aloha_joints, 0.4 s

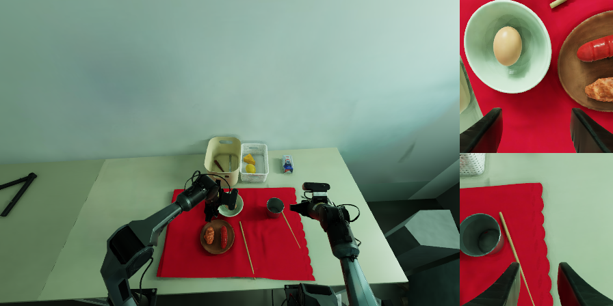R joints -6 61 -46 -1 47 1, 265 -336 217, 56 -7 -83, -14 -99 0, 31. L joints -43 111 -93 4 66 60, 320 14 157, 22 -6 -97, -94 26 -22, 57. Camera -76 -53 920, 67 0 -75, -3 -100 -3
[-0.759, 1.944, -1.625, 0.079, 1.155, 1.048, 0.57, -0.106, 1.065, -0.809, -0.011, 0.826, 0.015, 0.31]

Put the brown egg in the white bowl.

[-0.757, 1.948, -1.634, 0.071, 1.172, 1.056, 0.57, -0.106, 1.065, -0.809, -0.011, 0.826, 0.015, 0.32]
